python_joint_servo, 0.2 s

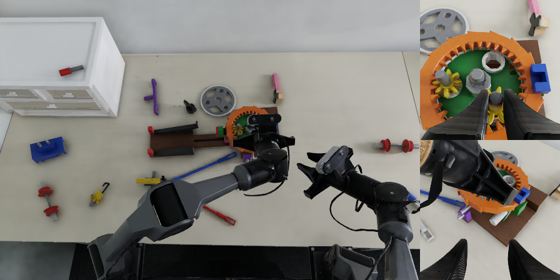R joints -20 62 -25 68 55 -107, 247 -211 192, 57 58 -58, 71 -71 -2, 34. L joints -64 129 -106 47 61 -84, 353 -98 142, 69 4 -73, 4 -100 -2, 12. Camera -11 4 989, 37 5 -93, 2 -100 -4
right.servo_j([-0.354, 1.084, -0.433, 1.185, 0.955, -1.872])
right.gripper.move(0.034)
left.servo_j([-1.117, 2.245, -1.849, 0.812, 1.073, -1.471])
left.gripper.move(0.012)

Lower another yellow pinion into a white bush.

right.gripper.move(0.035)
left.servo_j([-1.113, 2.246, -1.826, 0.814, 1.046, -1.474])
left.gripper.move(0.000)
